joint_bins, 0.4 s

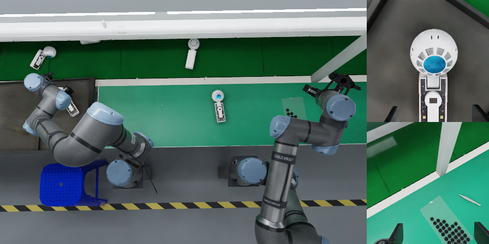R joints -101 -54 -112 -78 81 17, 297 -546 411, 40 -25 -88, -51 -86 1, 88. L joints -34 -100 -117 -53 90 21, 382 634 77, 0 0 -100, 58 -82 0, 88. Camera -17 6 1494, 19 0 -98, -2 -100 0

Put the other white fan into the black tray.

123 128 128 128 128 128 255 128 128 128 128 128 128 255
